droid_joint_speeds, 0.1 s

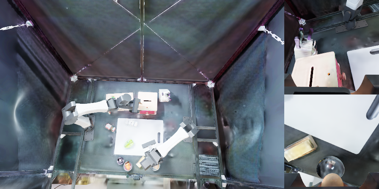R joints 42 108 89 -71 0 106, -259 -121 90, 0 0 -100, 38 -92 0, 39. L joints 18 82 54 -4 15 27, 126 -13 148, 6 -86 -51, -96 10 -27, 44. Camera -277 -31 1345, 39 1 -92, 2 -100 0

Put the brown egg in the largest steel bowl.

[0.00, -0.01, 0.00, 0.00, 0.00, 0.00, 0.68, 0.08, 0.26, 0.11, 0.31, 0.03, 0.11, 0.40]
